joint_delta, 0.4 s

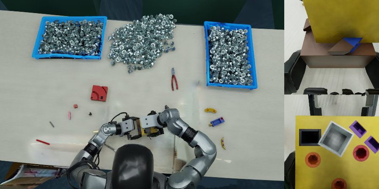R joints -65 -45 53 -7 13 35 69, 247 -33 64, -14 48 -87, 97 23 -3, 72. L joints -26 36 -32 6 -17 5 -45, 251 6 11, 22 -88 -42, -97 -24 -1, 73. Camera 42 -8 1158, 31 1 -95, 7 -100 1

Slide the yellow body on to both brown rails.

R480535506532494508501459 L502500500499500499499499
